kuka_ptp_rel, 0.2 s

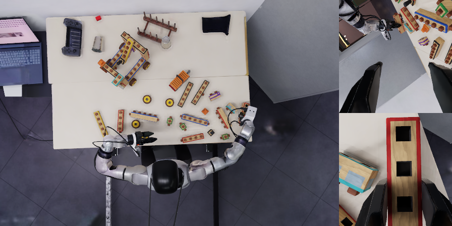R joints -38 -77 31 52 70 46 25, 263 -466 46, 49 -15 -86, -35 -94 -3, 31. L joints -36 80 -5 -15 31 -74 -4, 185 63 228, 3 -93 -37, 49 33 -81, 50. Camera 240 -24 1505, 5 -1 -100, -9 -100 0

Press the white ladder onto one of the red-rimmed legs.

R: PTP_REL {A1 -0.24, A2 0.05, A3 0.34, A4 0.23, A5 -0.15, A6 -0.42, A7 0.72}
R: GRIP(0.0)
L: PTP_REL {A1 0.00, A2 0.00, A3 0.00, A4 0.00, A5 0.03, A6 0.01, A7 0.12}
L: GRIP(51.4)
